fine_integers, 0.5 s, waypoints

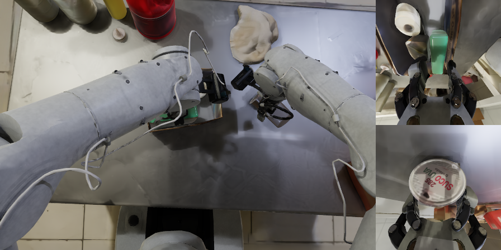R 434 -272 32, -19 -22 -96, 74 -67 0, 98. L 403 18 145, -7 -1 -100, -98 -21 7, 45. Camera 299 2 861, 9 -2 -100, 2 -100 2
43380,-27195,3160,27355,12109,-4051,9751,40272,1763,14482,24016,-19435,-813,4522

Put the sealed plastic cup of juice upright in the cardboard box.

43250,-27323,2527,27330,12122,-4102,9648,40893,6209,18237,26771,-15596,-393,4600
